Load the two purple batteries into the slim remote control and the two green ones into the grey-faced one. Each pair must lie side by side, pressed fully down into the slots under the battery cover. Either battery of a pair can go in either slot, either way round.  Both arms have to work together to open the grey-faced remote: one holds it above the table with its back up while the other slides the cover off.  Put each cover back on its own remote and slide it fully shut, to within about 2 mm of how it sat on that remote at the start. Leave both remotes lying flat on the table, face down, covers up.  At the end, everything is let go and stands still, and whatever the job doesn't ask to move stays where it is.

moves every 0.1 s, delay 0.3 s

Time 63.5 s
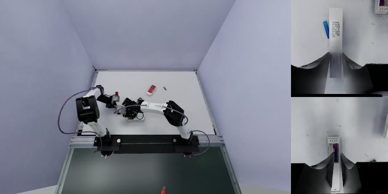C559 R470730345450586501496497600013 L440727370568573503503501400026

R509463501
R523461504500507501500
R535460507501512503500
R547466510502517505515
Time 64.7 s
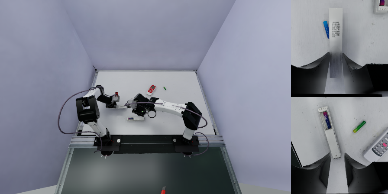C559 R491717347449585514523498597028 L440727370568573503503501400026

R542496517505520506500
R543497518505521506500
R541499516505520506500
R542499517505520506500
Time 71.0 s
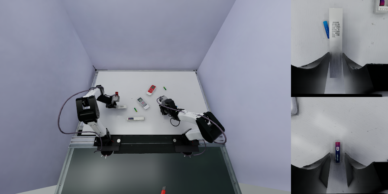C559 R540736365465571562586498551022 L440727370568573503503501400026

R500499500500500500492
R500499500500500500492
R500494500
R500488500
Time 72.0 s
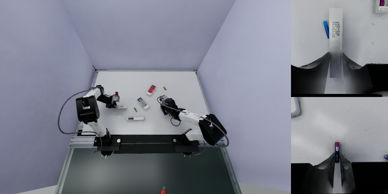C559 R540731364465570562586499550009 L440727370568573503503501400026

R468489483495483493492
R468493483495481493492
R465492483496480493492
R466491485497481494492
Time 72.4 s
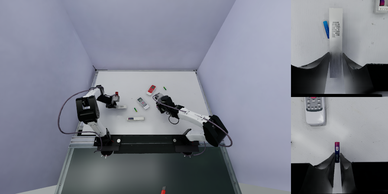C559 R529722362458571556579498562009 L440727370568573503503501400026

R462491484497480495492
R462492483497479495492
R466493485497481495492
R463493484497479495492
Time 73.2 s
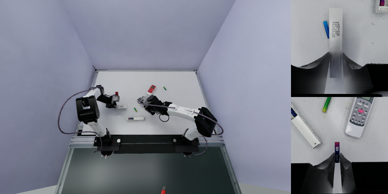C559 R507719354450578537553494585009 L440727370568573503503501400026

R467496483496480495492
R465498481496478495492
R465499480496478494492
R468498482496479495492
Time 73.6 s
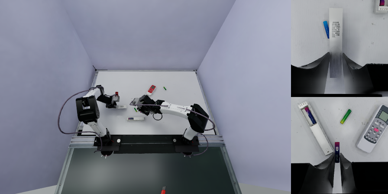C559 R495718351447581526536494593009 L440727370568573503503501400026

R469501481496480495492
R475503482496481495492
R477503484496483496492
R481503485496484497492
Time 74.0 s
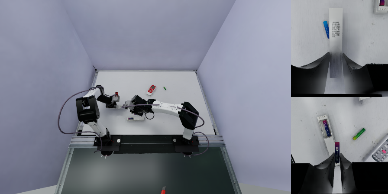C559 R483719347447584515519494598009 L440727370568573503503501400026

R489501488497488497492
R493502490497491498492
R496503492497493499492
R496505493497494499492
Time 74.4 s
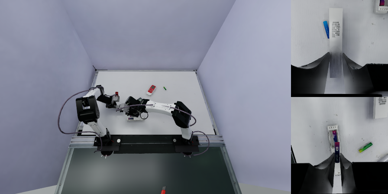C559 R476721344449586507506495600009 L440727370568573503503501400026

R496505493497494500492
R495505494498494500492
R493504494498494501492
R492504494498494501492
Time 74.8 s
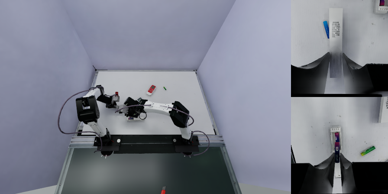C559 R475724343451587504502496600009 L440727370568573503503501400026

R493502495498495502492
R493499496498496502492
R493495497499496503492
R494495496498496503492
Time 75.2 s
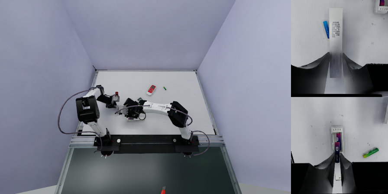C559 R475727343452588503500497600009 L440727370568573503503501400026

R494495496498496503492
R494495496498496502492
R495495497499497502492
R496496499
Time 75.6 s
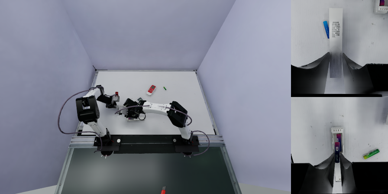C559 R475727342452588502499497600009 L440727370568573503503501400026

R498498499
hold
hold
hold
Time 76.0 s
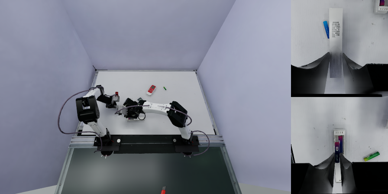C559 R473726342451587500497498600009 L440727370568573503503501400026

hold
hold
hold
R500504500
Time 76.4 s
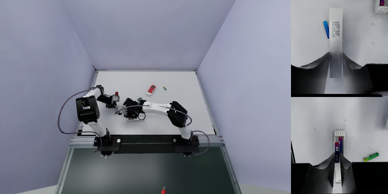C559 R473726342450587500496498600009 L440727370568573503503501400026

R500508500
R500508500
R499509500500499499492
R498509500
R498508501
R497507501
R497505501
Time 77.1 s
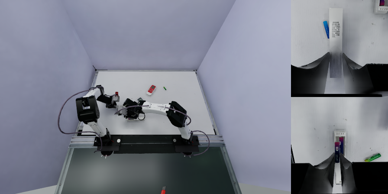C559 R473728341451587499496499600009 L440727370568573503503501400026

R497505501
R498506501
R499506501
R501507500
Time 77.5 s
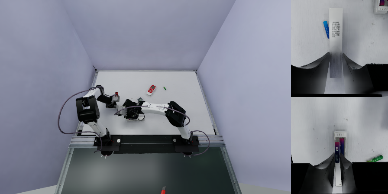C559 R473730341452588499495499600009 L440727370568573503503501400026

R501507500
R502506500
R502506500
R502506499
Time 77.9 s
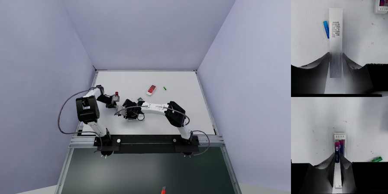C559 R472730342451587499495498600009 L440727370568573503503501400026

R503506499
R503506499
R503504499
R502502500
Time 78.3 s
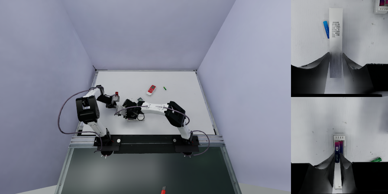C559 R471730342450587499495498600009 L440727370568573503503501400026

hold
hold
hold
R499501500
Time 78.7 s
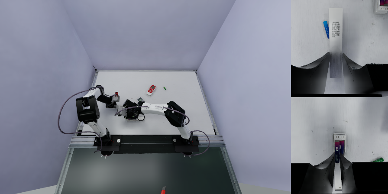C559 R472731342451587499495498600009 L440727370568573503503501400026

R498503500
R496503500
R495502500
R495502500
R496501500
R496501500
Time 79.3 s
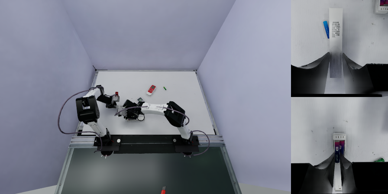C559 R472732341451587499495498600009 L440727370568573503503501400026

R496501500
R496501500500500500514
R497501500500500500504
R498501500
R500501501500501499495
R501501502
R502500502
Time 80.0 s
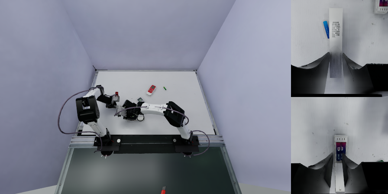C559 R471732341450587499494498600015 L440727370568573503503501400026

R503500501
R503494501
R503489501
R503484501
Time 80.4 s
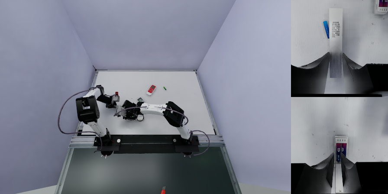C559 R470732341450587499494498600013 L440727370568573503503501400026

R502478501
R501475501
R501474501
R503469502501501502500
R505463504501501503500
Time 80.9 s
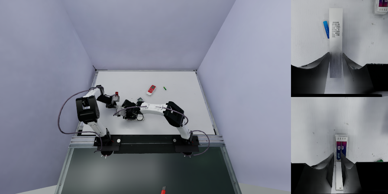C559 R471731341452588498494499600013 L440727370568573503503501400026

R513461505501501511500
R520457505501501519500
R526460505500500526540 L508497493
R523465507501500531540 L517494486
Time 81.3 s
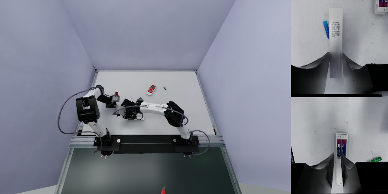C559 R471728341454589498494500600013 L440727370568573503503501400026

R515473508502498534540 L526488478
R512479506502497534515 L530483475
R508480505503496534510 L531481475501498499490
R506478506504496534500 L531483474500496498490
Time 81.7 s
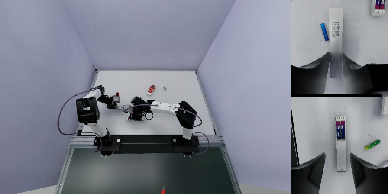C559 R483723342441581498499501600053 L443727367568573502502501400027

R501475506505496531500 L526487478499496498490
R500476505505495529500 L525492481498495498490
R500477505505496527500 L522497484497495498490
R503480503505496525500 L521500485497496498490
